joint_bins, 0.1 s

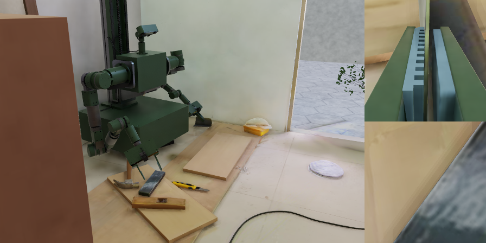R joints 96 -89 -67 -126 11 98 21, 396 -415 115, 58 -3 -81, -53 -77 -35, 86. L joints -10 -85 83 -142 -7 11 4, 146 491 70, 79 2 -62, -5 -99 -9, 4. Camera 1295 -1476 885, -53 78 -34, 83 56 0

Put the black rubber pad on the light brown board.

128 128 128 128 128 128 128 254 128 128 128 127 128 129 128 0
